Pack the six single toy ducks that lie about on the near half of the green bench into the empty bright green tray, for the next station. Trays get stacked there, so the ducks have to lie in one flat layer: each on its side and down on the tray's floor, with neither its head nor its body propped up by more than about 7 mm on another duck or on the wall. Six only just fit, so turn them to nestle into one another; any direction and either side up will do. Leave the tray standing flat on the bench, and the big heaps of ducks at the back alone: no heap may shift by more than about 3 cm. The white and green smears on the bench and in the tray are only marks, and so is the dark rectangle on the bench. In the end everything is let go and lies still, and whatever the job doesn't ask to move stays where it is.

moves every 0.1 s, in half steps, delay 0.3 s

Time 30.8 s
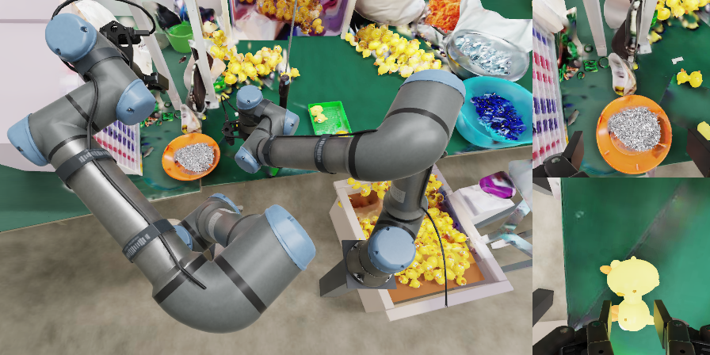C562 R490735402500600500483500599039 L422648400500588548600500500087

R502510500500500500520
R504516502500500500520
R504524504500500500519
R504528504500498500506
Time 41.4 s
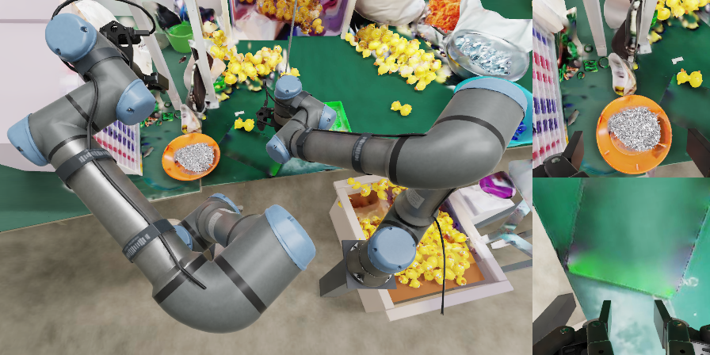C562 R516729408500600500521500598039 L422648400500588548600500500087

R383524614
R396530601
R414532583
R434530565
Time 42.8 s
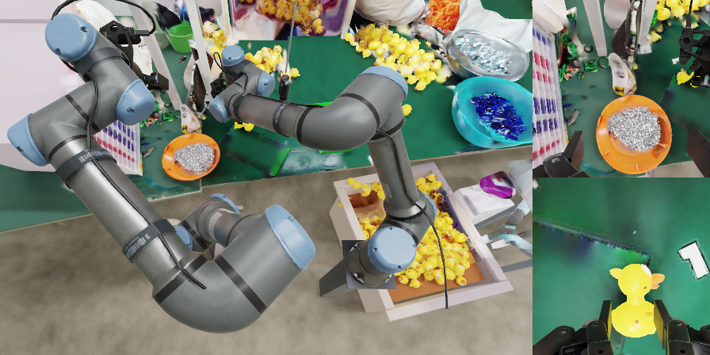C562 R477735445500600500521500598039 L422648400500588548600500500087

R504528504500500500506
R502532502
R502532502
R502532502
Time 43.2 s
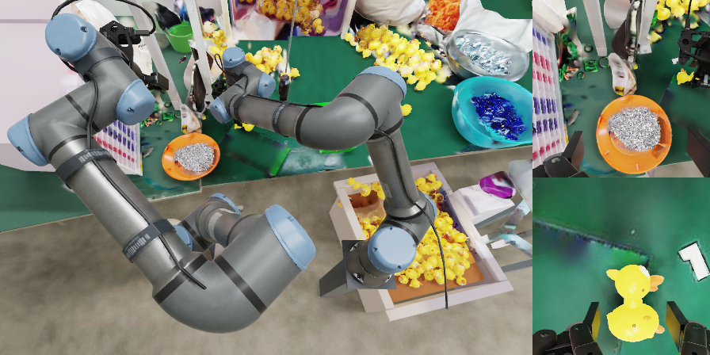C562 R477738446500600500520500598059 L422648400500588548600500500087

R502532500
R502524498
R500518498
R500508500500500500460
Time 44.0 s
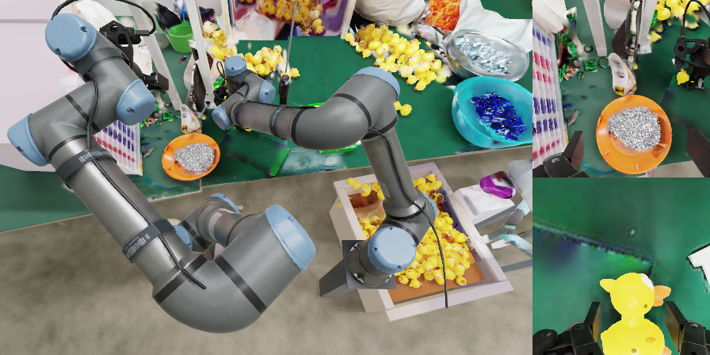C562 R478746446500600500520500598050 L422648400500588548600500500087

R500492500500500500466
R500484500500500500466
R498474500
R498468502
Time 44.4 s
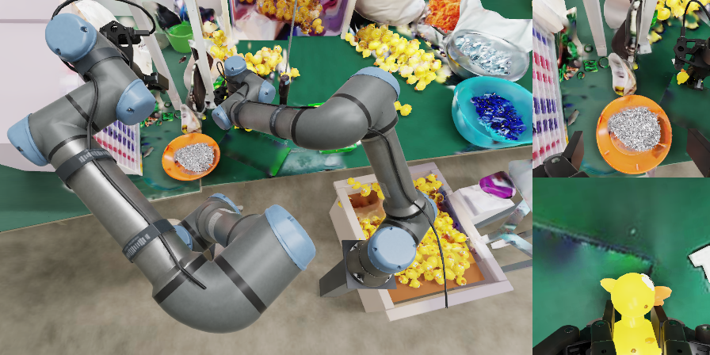C562 R478746446501600500520500598034 L422648400500588548600500500087

R498466502
R498466502
R500464500
R500464500
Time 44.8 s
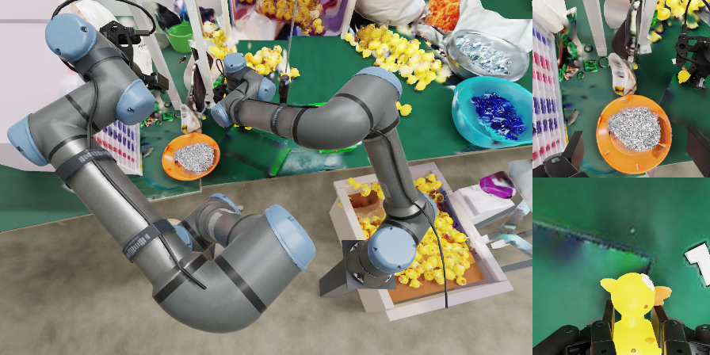C562 R478743446501600499520500598034 L422648400500588548600500500087

R500464500
R498464502
R498464502
R498476502
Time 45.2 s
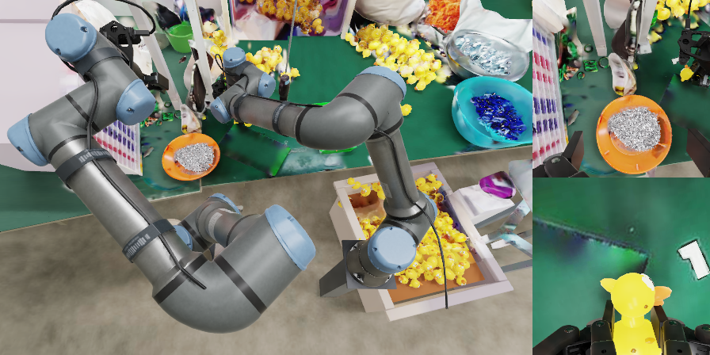C562 R478737446501600499520500598034 L422648400500588548600500500087

R500488500
R500496500
R500496500
R500496500
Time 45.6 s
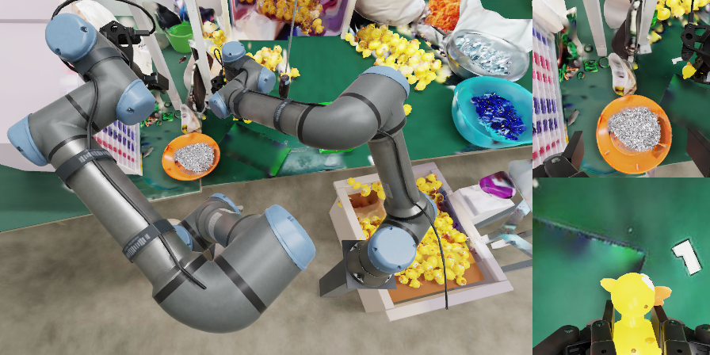C562 R478733446501600499520500598034 L422648400500588548600500500087

R500496500
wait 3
R504496496500496500490
R516492486500488500490
R536484470500478500490
R555480454500466500490
R573476438500456500490
R587478425500448500490
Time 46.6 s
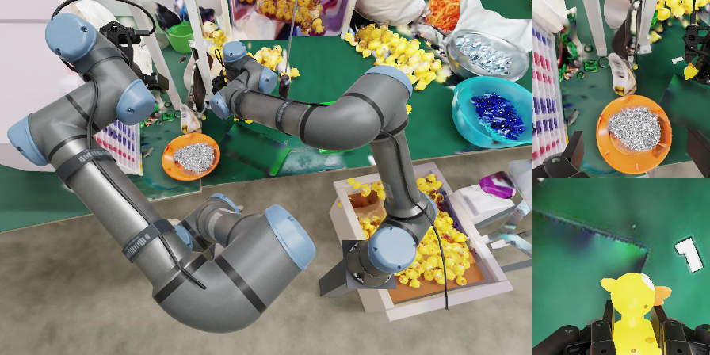C562 R480732444501600500516500599034 L422648400500588548600500500087

R598480416500444502490
R605486409500442500490
R609490405500440500490
R609498403502442500490
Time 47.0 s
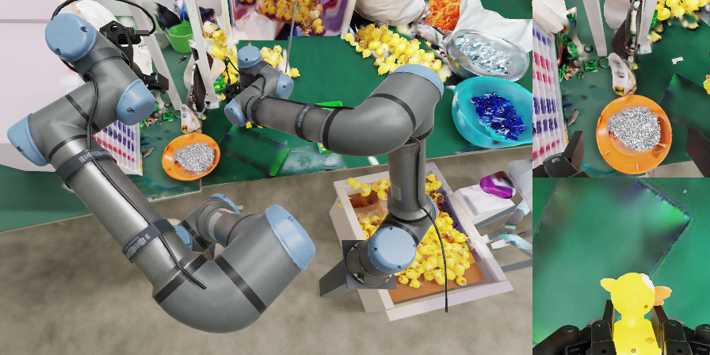C562 R493728433501600500488500599034 L422648400500588548600500500087

R605504409500444500490
R596508416500450500490
R580510430500458500490
R563510445500468500490
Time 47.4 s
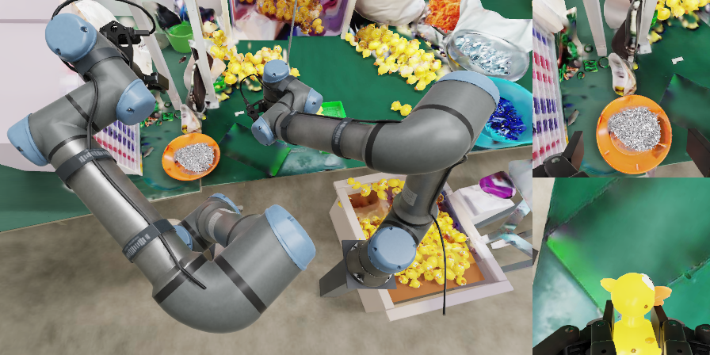C562 R513726416500600500452500588034 L422648400500588548600500500087

R538508466500482500490
R516504486500492500490
R504502498
hold
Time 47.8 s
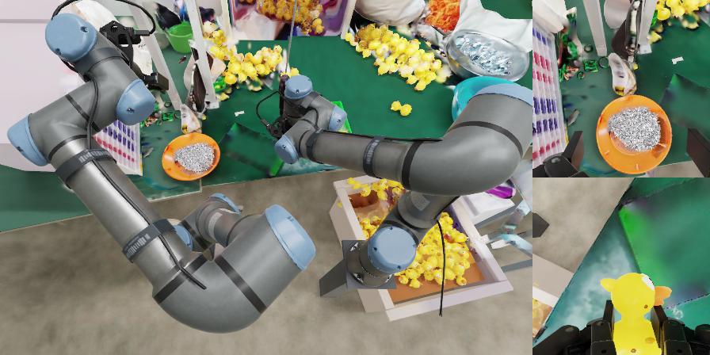C562 R527728403500600500432500573034 L422648400500588548600500500087

hold
hold
hold
R509500513500506500490
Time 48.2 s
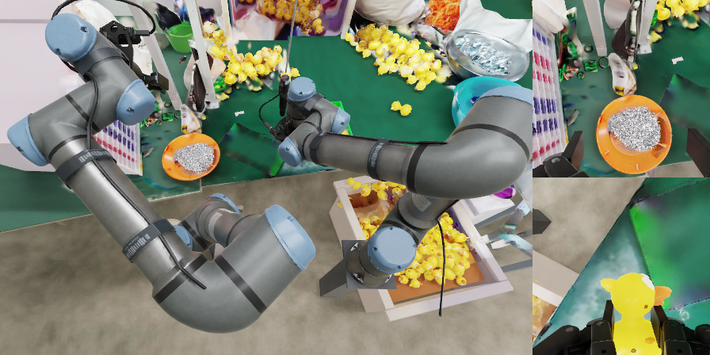C562 R528728402500600500431500572034 L422648400500588548600500500087

R533502548500524500490
R570504594500550500490
R612506633500572500490
R648510651500584500490
R673514648500586500490
R677518628500582500490
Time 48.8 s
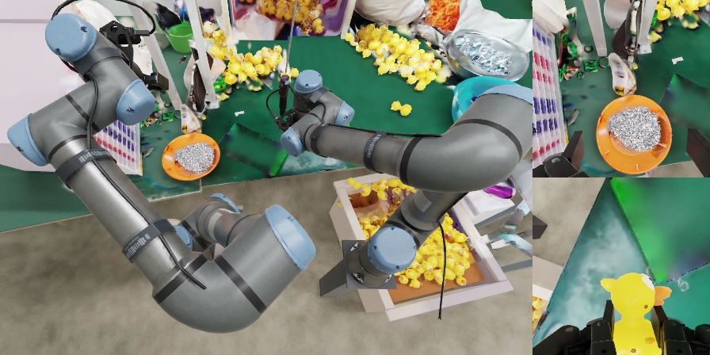C562 R536728413500600500446500584034 L422648400500588548600500500087

R656516598500568500490
R608512560498544500490
R549506526498520500490
R511504505
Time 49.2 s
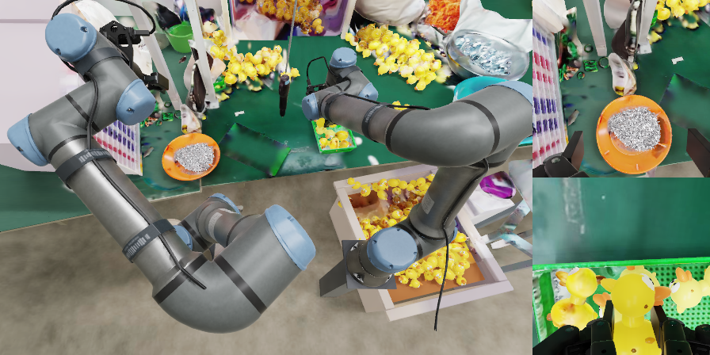C562 R566731438500600500495500600034 L422648400500588548600500500087

hold
hold
hold
R498508502500498500490
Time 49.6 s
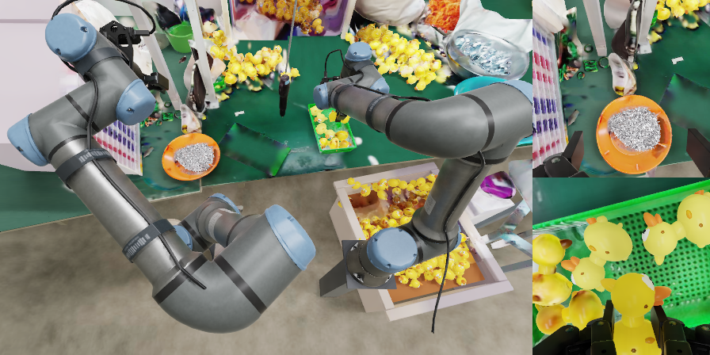C562 R576732444500600500509500600034 L422648400500588548600500500087

R497512506
R499520506500496500490
R499524506500496500490
R500528504
R500530502
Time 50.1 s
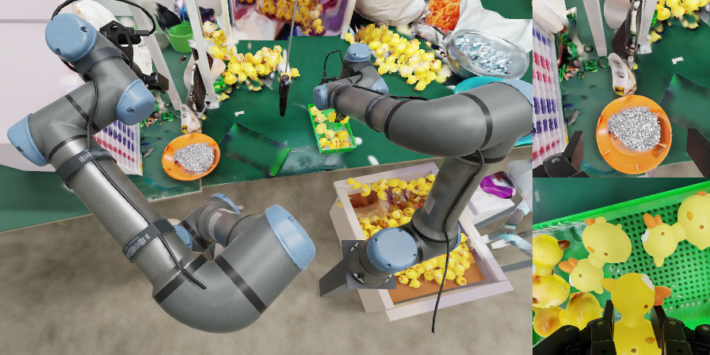C562 R575733444500600500508500600034 L422648400500588548600500500087

R500530500
R500530500
R500528498
R502526496
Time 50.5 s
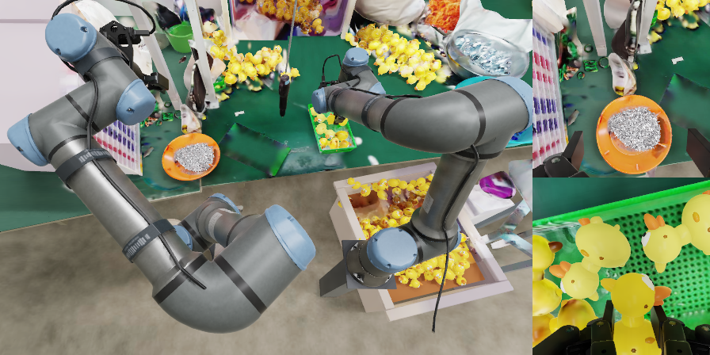C562 R575738445500600500507500600034 L422648400500588548600500500087

R503520494500502500490
R503514494
R500508496500504500490
R500504496
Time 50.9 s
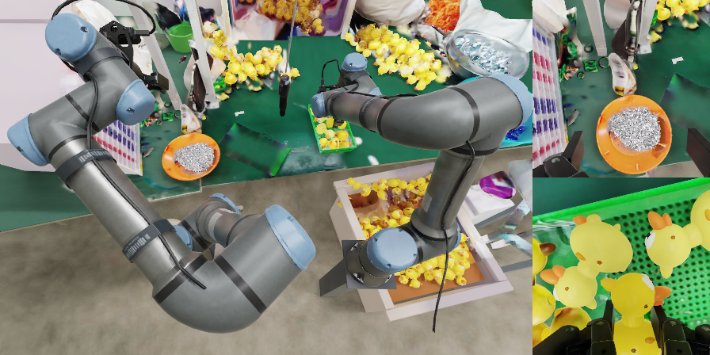C562 R575743444500600500507500600034 L422648400500588548600500500087

R500504498
hold
R500500502500500500514
R500500500500500500506
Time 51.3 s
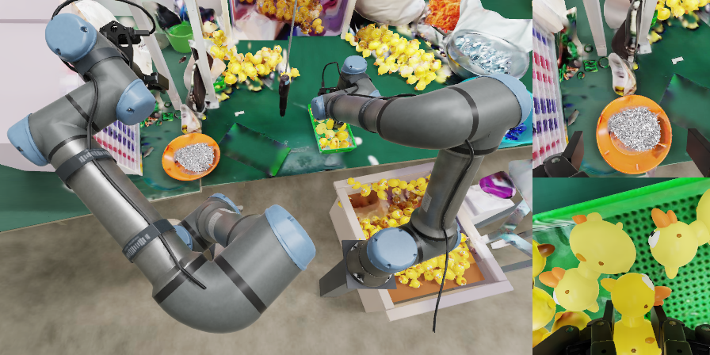C562 R576744444500600500509500600034 L422648400500588548600500500087

R500492500500500500506
R500484500
R500474500
R500470502
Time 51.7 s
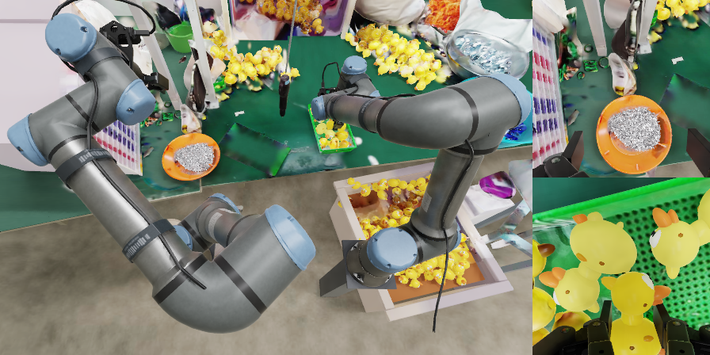C562 R576745444500600500509500600040 L422648400500588548600500500087

R500468502
R500468502
R500466502
R500468502
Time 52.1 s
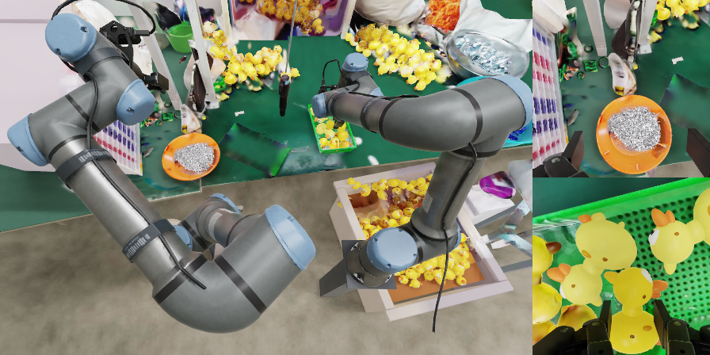C562 R576741443500600500509500600039 L422648400500588548600500500087

R500478502
R500488502
R500496502
R500496502
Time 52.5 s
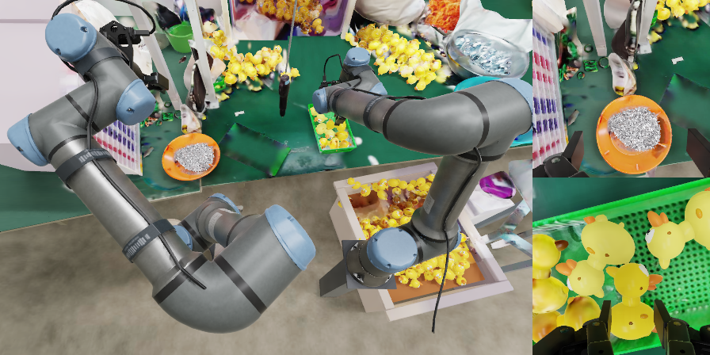C562 R576736443500600500509500600039 L422648400500588548600500500087

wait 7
R526498519500506500500
R598496563500524500500
R699498613500544500500
R794502629498560500500
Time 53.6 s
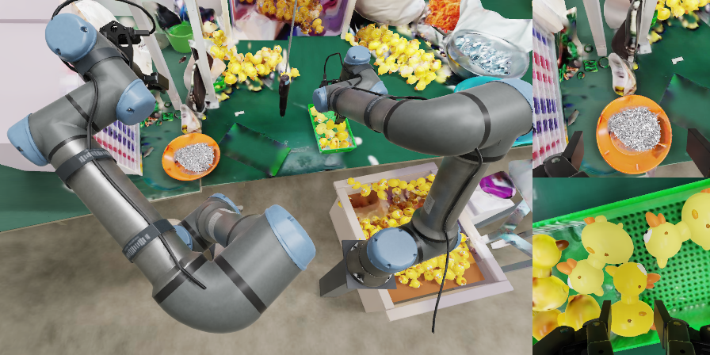C562 R576735444500600500509500600039 L422648400500588548600500500087

R710506582498542500500
R725508555498542500500
R722512531500540500500
R698510528500534500500
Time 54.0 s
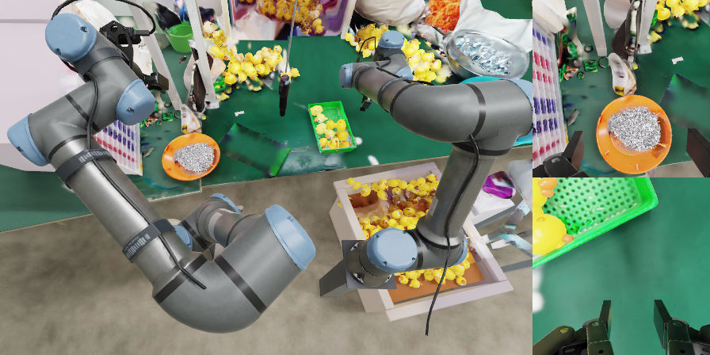C562 R612734462500600500535500594039 L422648400500588548600500500087

R610512504500518500500
R534508500498506500500
R530506499
R498504500
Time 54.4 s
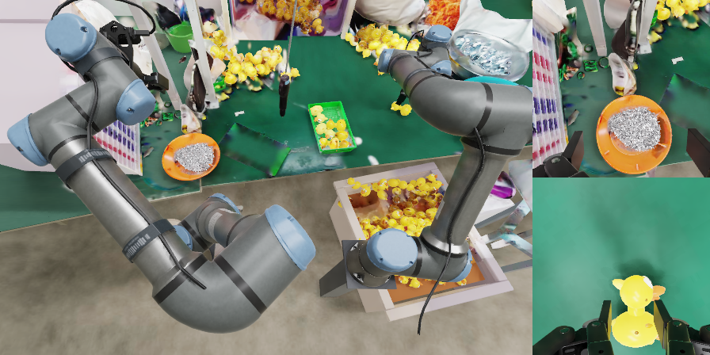C562 R646735468500600500554500584039 L422648400500588548600500500087

R500504500
R500504500
R500504500
hold
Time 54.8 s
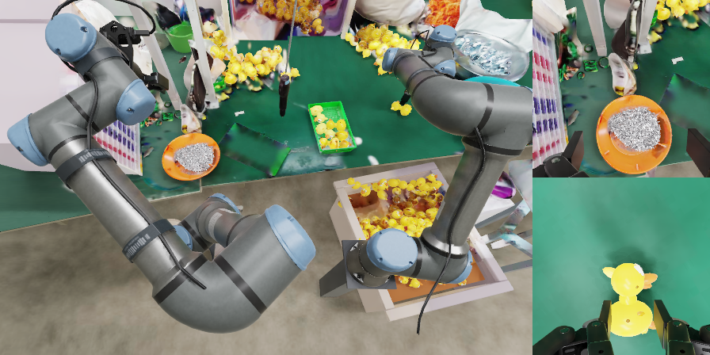C562 R651735468500600500556500583039 L422648400500588548600500500087

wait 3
R500508498500500500520
R498514498500500500520
R498524496500502500519
R498526496500502500506
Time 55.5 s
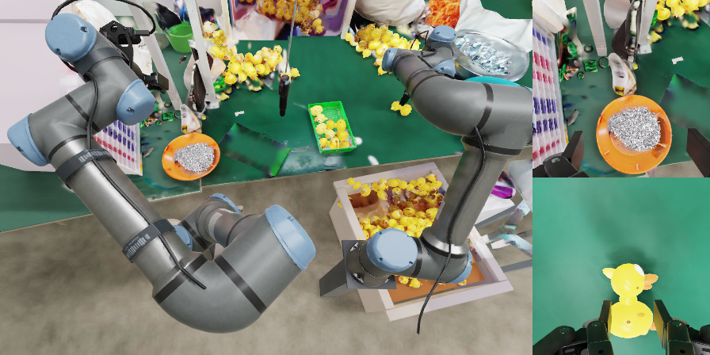C562 R651736468500600500556500583039 L422648400500588548600500500087

R500530496
R500530498
R500530498
R500528498
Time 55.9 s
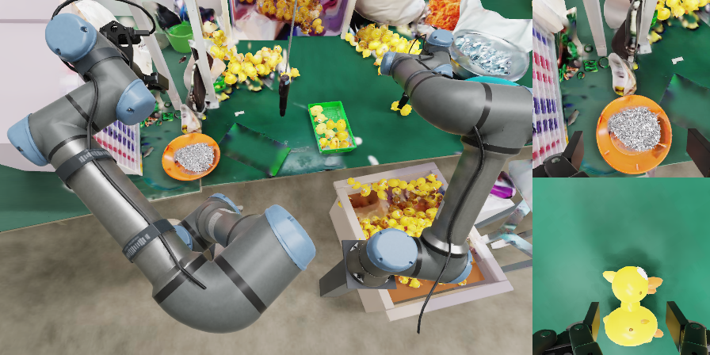C562 R650739468500600500557500582059 L422648400500588548600500500087

R500522498
R500516500
R500508500500500500460
R500502500500500500460
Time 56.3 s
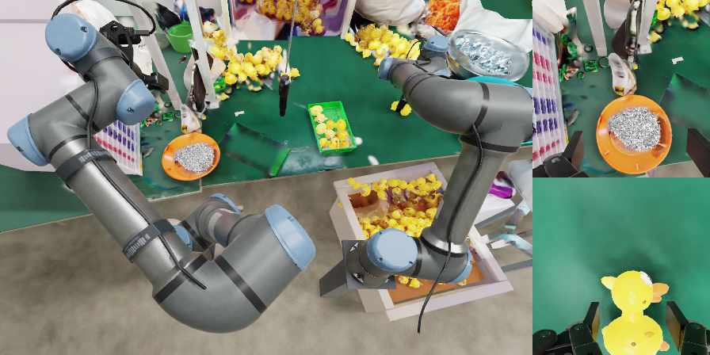C562 R650744467500600500557500582059 L422648400500588548600500500087

R500498500500500500460
R500496498500500500460
R500494498500500500466
R500492498500500500466
